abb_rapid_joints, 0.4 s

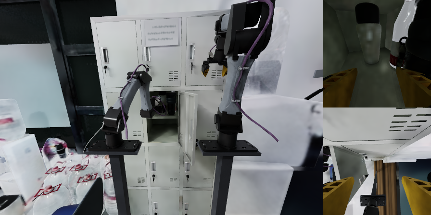R joints -13 77 97 -83 -5 -10, 276 -275 311, 47 -1 -88, -1 -100 0, 93. L joints -17 137 54 82 2 0, 516 67 65, 95 -32 -1, -32 -95 -1, 77. Camera -395 7 274, 97 5 -23, 5 -100 -3
T_ROB_R: MoveAbsJ [-12.5,77.1,97.0,-82.6,-5.5,-10.3], vmax, fine, tool0;
T_ROB_R: g_MoveTo 93.0;
T_ROB_L: MoveAbsJ [-17.0,137.0,53.8,82.5,1.7,0.4], vmax, fine, tool0;
T_ROB_L: g_MoveTo 76.6;

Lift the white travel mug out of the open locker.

T_ROB_L: MoveAbsJ [-16.8,140.9,64.0,74.7,-3.5,-0.6], vmax, fine, tool0;
T_ROB_L: g_MoveTo 90.3;
